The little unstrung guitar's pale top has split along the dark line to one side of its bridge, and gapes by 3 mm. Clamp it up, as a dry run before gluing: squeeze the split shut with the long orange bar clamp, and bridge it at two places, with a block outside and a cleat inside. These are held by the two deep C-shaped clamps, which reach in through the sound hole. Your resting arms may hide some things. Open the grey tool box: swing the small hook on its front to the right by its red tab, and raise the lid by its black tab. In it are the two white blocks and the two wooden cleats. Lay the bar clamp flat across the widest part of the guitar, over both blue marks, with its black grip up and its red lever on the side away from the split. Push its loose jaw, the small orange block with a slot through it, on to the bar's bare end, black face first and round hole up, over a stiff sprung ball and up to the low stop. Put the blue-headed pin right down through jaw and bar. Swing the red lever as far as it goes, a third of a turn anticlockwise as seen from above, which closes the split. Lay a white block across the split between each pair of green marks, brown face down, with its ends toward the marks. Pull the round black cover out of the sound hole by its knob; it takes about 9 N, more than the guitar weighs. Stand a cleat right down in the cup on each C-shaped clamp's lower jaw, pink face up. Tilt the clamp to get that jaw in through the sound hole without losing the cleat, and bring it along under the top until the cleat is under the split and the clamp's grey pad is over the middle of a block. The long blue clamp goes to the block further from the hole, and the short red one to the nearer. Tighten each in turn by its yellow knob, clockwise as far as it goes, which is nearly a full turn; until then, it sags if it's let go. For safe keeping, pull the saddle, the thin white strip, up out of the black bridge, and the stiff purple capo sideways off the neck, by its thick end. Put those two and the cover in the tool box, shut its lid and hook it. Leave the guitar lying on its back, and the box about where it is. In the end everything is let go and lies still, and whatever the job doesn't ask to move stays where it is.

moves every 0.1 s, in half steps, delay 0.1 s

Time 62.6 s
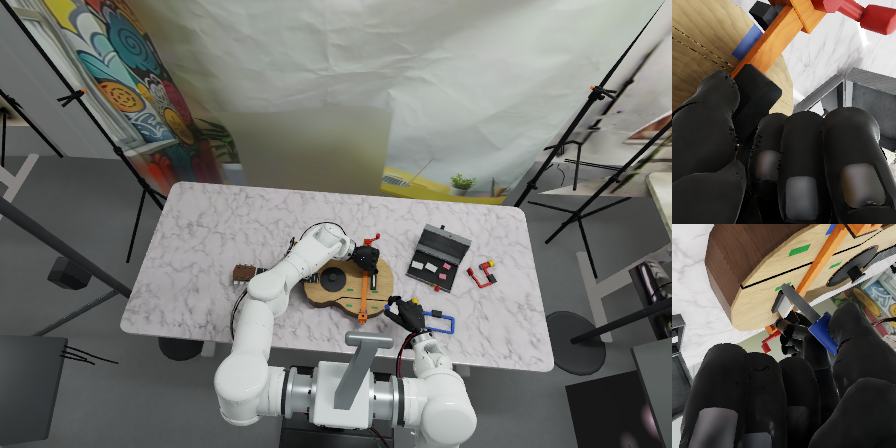C560 R547815347410524535464501407014e560783221 L532832396498599515599503490015e453758336

R457490491505500514490
R461494493503500512490
R455492491505500514490
R451492491505500516490
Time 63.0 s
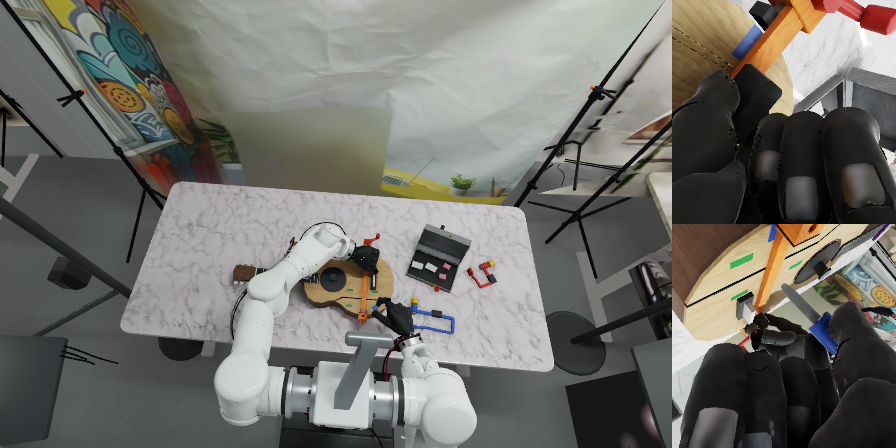C560 R535811345407510536464501407014e554781219 L532832396498599515599503490015e453758336

R463496492503500514490
R472496494503500510490
R484498495
R492508497
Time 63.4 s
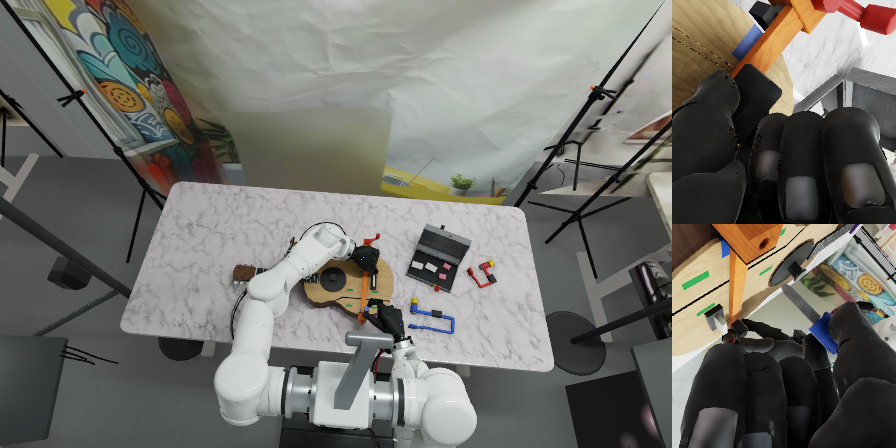C560 R528810344407501537463500407014e551780218 L532832396498599515599503490015e453758336

R496516498
R496518500
R494514500500500502490
R494514500
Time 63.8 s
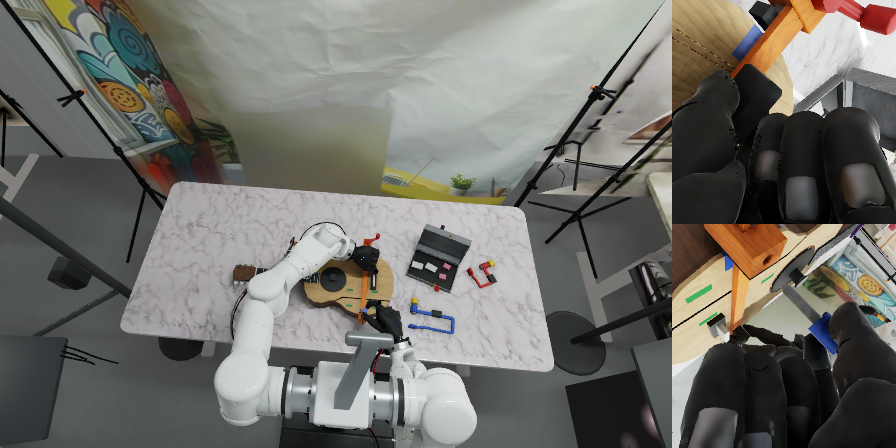C560 R527812344407501537463500407014e550780218 L532832396498599515599503490015e453758336

R496516500
R498510500502498502490
R498504500
hold
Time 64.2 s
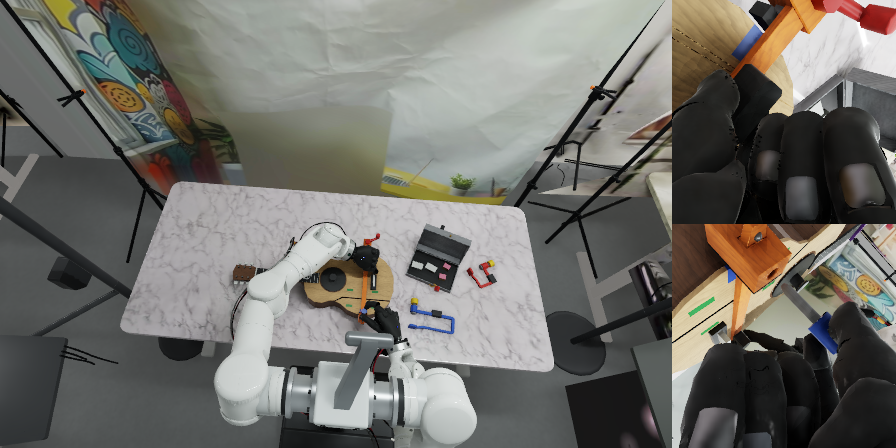C560 R526815343407500536464500407014e550780219 L532832396498599515599503490015e453758336

hold
hold
R502504500494500500490
R502510500488500501490
R504510500488500499490
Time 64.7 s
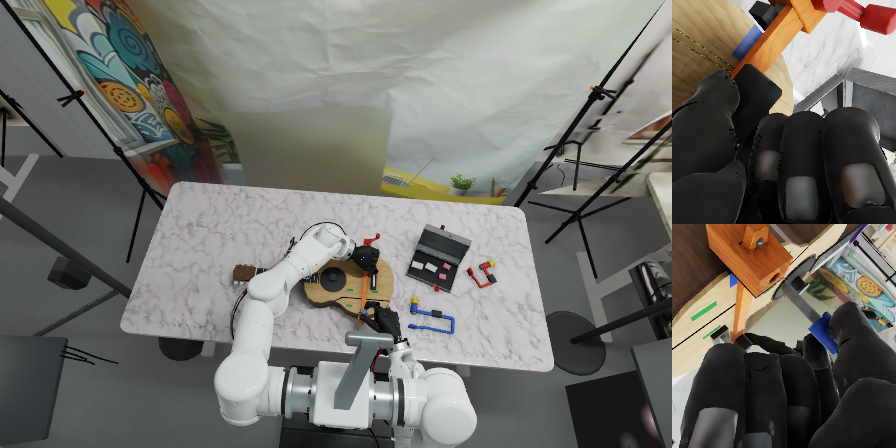C560 R526816344407500536464498407014e551781219 L532832396498599515599503490015e453758336

R504510500490500499490
R502514500
R500520500
R500526498
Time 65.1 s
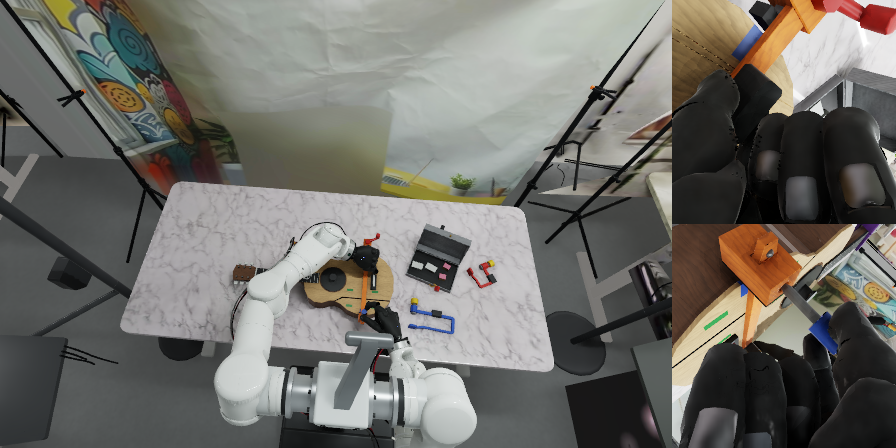C560 R527818344407502536464493407014e551781219 L532832396498599515599503490015e453758336

R502526498
R500522498
R500522498
R500520498
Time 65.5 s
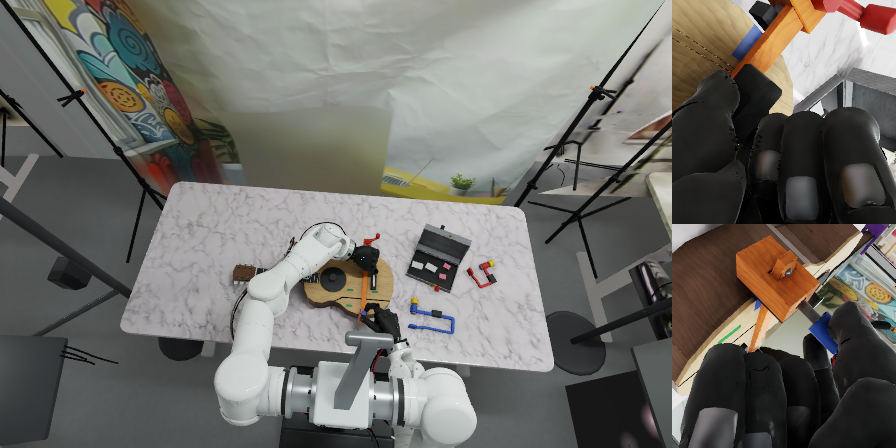C560 R527821344407502536464493407014e551782220 L532832396498599515599503490015e453758336

R500520498
R500522496
R500524496
R500516496
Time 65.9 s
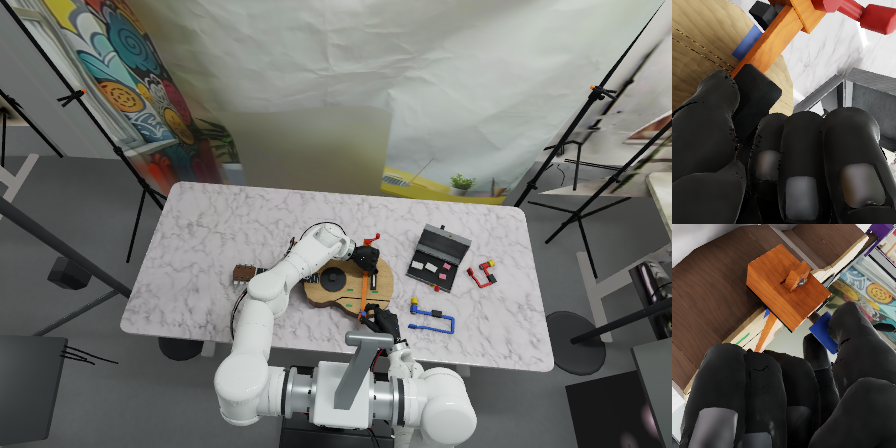C560 R527824344407502536464493407014e551783222 L532832396498599515599503490015e453758336

R500508496
R500506496
R500506496
R500506496
R500506496
R500506498
R500504498
R500504498
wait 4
R498502498498500500514
R498502498498500500513
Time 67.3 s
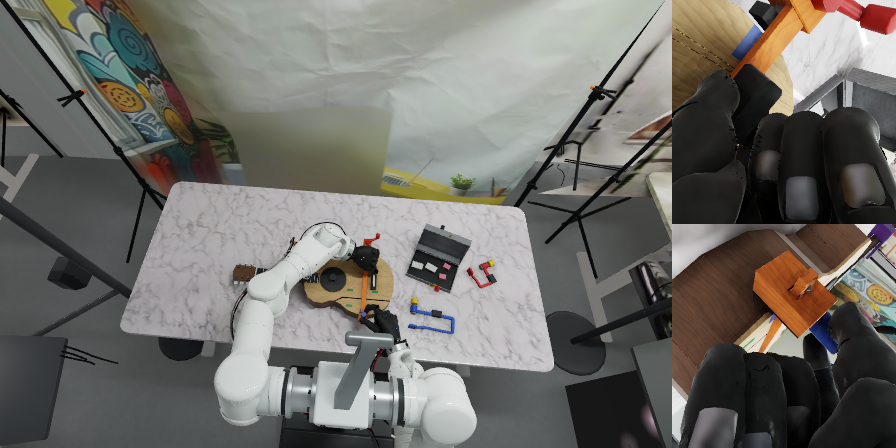C560 R527826344407502536464493407014e551783222 L532832396498599515599503490015e453758336

R498502498498500500509
R500496504
R502496504
R502496504
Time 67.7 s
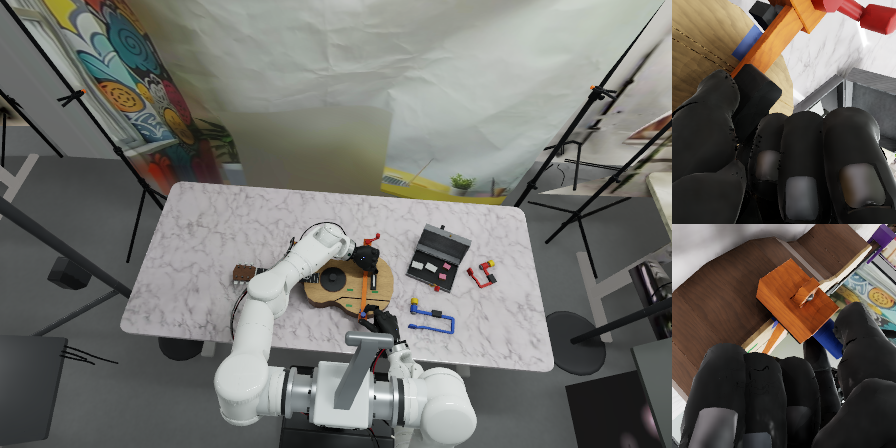C560 R527827343407503536464492407020e551783222 L532832396498599515599503490015e453758336

R500496502
R500496502
R500496502
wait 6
R500476500502500500510
R500454500502500500510
R511452509500498496505
R519458521497498490500
R539474537499496482500
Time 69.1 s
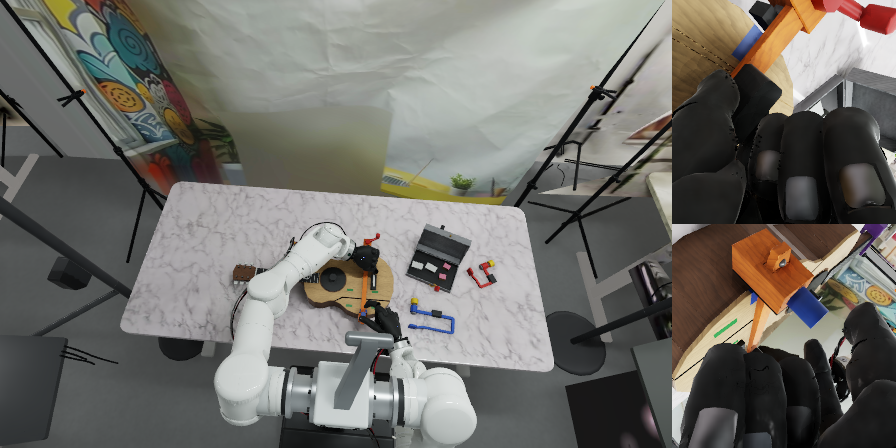C560 R528819344407505535465492407028e552782221 L532832396498599515599503490015e453758336

R547486549498494478500
R549494549498496478500
R547494549499496480500
R552500551496494478500
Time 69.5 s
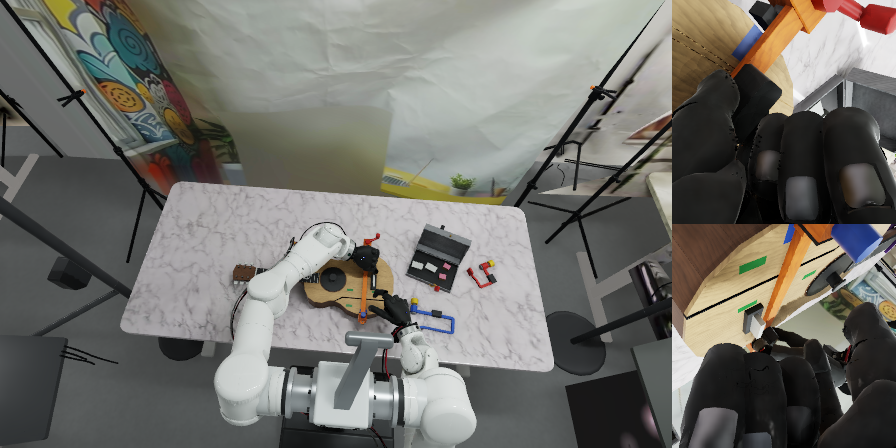C560 R536816353407519531467495406029e558787227 L532832396498599515599503490015e453758336

R552500553498494476500
R546502557498494476500
R542502561496494474500
R536502554496496476500
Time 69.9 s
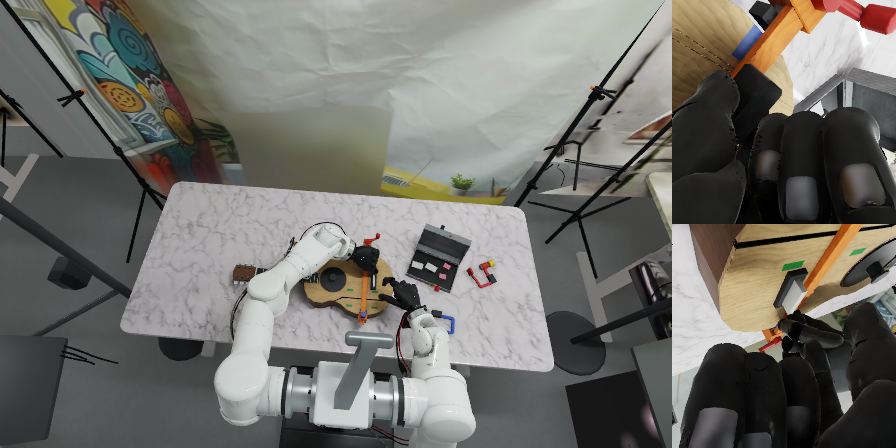C560 R544816363409532527471498404029e565792237 L532832396498599515599503490015e453758336

R528500556496496476500
R520502565494494472500
R516500555496494478500
R512500553496494478500
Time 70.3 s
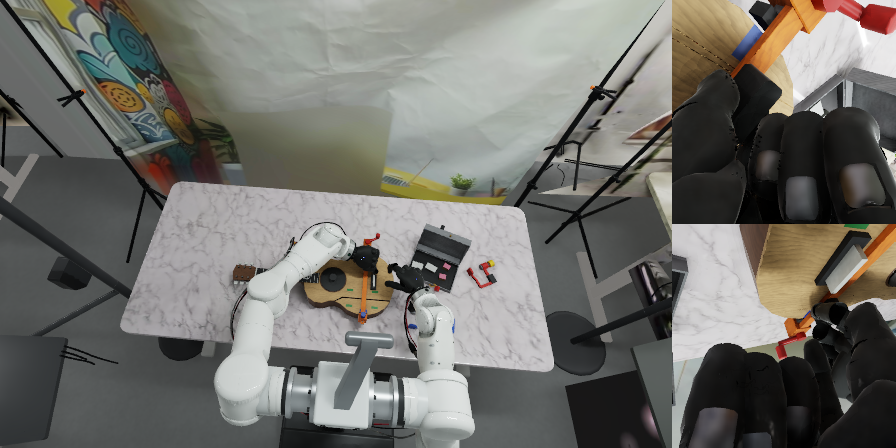C560 R550816375416550522474500403029e572795251 L532832396498599515599503490015e453758336

R514506563494492472500
R510498555497494480500
R510502555496494478500
R508506564494492472500
